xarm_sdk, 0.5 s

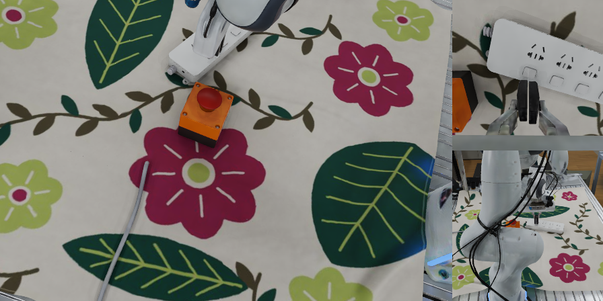R 493 -162 57, -2 0 -100, -2 -100 0, 0. Camera 390 436 729, 2 -51 -86, -93 -32 17
arm.set_servo_cartesian([492.7, -162.1, 56.7, 179.8, 1.1, -0.9])
arm.set_gripper_position(0)

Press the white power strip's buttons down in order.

arm.set_servo_cartesian([500.4, -166.3, 56.6, 180.1, 0.0, -0.5])
arm.set_gripper_position(6)
